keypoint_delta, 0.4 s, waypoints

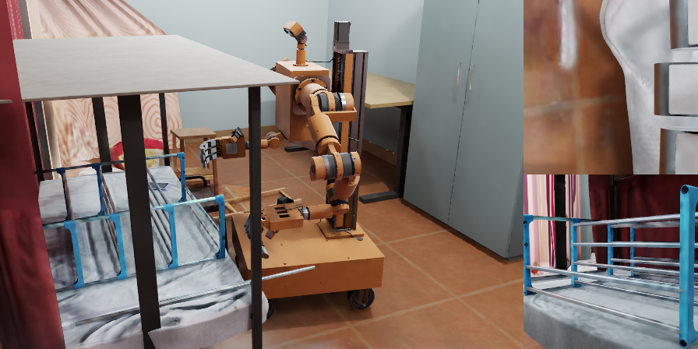R -179 748 2459, 23 -12 -97, 56 -80 23, 114, tips -130 -31 146, -226 -161 109, -204 -194 105, -175 -219 94. L 15 869 1667, 4 97 25, -49 24 -84, 35, tips -135 61 127, -130 103 125, -105 128 125, -83 154 110. Base. Camera 964, 0 34 94, 100 0 0

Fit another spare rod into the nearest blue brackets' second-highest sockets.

R500500500503496501498503499t499499500i501500500m500500500r501500500 L479508450487497465455513470t500500500i500500500m500500500 B500500500
